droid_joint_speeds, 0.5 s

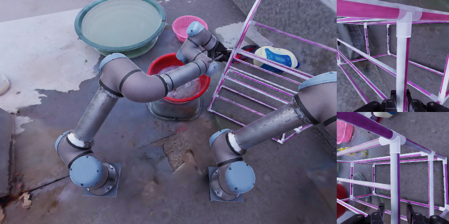R joints 15 -57 64 -66 -64 127, 390 -812 376, 30 57 -76, -37 -67 -65, 38. L joints 45 -38 56 -148 -126 -40, 635 -357 372, -4 -79 -61, 29 58 -76, 17. Camera -123 -11 1128, 48 0 -88, 3 -100 2

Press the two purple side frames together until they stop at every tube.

[0.01, 0.00, 0.00, 0.00, 0.01, 0.01, 1.00, 0.00, 0.00, 0.00, 0.00, 0.00, 0.00, 1.00]
